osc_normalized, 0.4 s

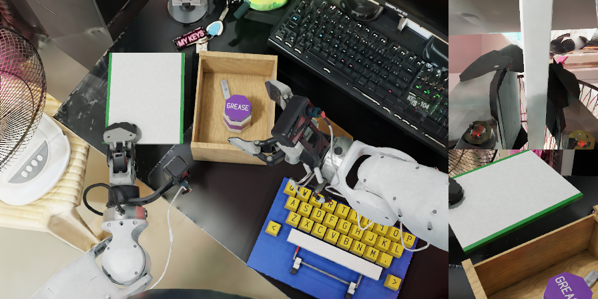R 481 18 225, 37 92 -10, 93 -38 0, 105. L 452 243 89, 97 25 -2, -2 -1 -100, 8. Camera 186 4 1079, 25 4 -97, 17 -98 0

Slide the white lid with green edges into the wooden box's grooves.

[0.000, 0.000, 0.000, 0.000, 0.000, 0.000, -0.75, 0.010, -0.087, -0.001, 0.001, 0.000, -0.001, 1.00]
